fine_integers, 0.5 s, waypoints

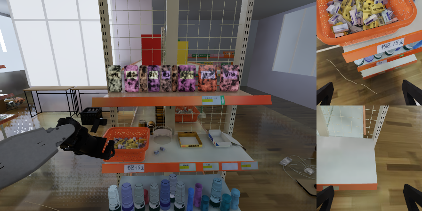R 606 -294 -441, 80 -10 -59, -1 -99 15, 89. L 662 277 155, 64 -18 -75, -28 -96 0, 89. Base. Camera 142 61 516, 95 0 -31, 0 -100 0
60643,-29393,-44064,26764,923,13523,8921,66200,27718,15533,28211,-3966,10695,8939,0,0,0

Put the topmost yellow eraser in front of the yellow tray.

60643,-29393,-44064,26755,920,13539,8921,66209,27727,15539,28213,-3966,10704,8939,2291,-491,7
